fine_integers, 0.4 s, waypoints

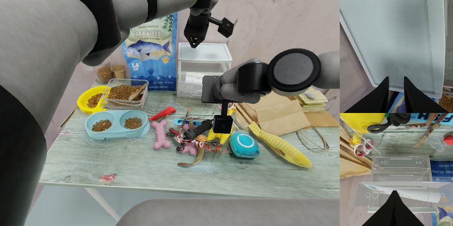R 456 -73 156, 67 -4 -74, 6 100 0, 0. L 668 -25 219, 41 -1 -91, -87 29 -39, 19. Base. Camera 65 61 478, 70 0 -72, 0 -100 0
45605,-7255,15632,718,24002,-213,0,66823,-2519,21939,-16557,22410,-3684,1859,0,0,0

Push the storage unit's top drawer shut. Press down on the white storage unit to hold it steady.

51161,-6245,14809,721,23894,-375,0,67532,-2473,19458,-16422,22382,-3827,0,0,0,11
